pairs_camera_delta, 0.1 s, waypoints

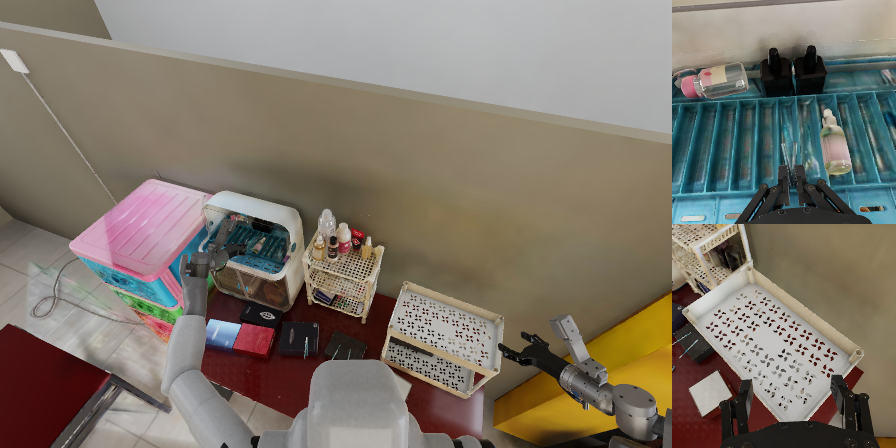R 469 310 803, -33 -16 93, 92 -28 28, 72. L -369 86 1210, 26 -19 95, 95 24 -21, 7. Camera 1273, 1 -68 -73

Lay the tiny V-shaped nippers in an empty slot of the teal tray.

L: position x=+3 y=-7 z=+7 rotation rx=+0.3 ry=-0.2 rz=+0.0 grip=-7
